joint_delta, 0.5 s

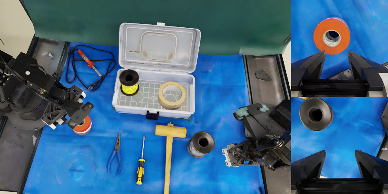R joints 47 -16 30 -12 84 118, -142 -268 187, 24 8 -97, 34 -94 1, 49. L joints -14 -30 56 -4 58 18, -56 284 104, -8 -8 -99, -86 50 3, 33. Camera -320 13 849, 44 2 -90, 9 -100 2

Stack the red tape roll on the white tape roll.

R500500500500500500501 L751412419463633695517
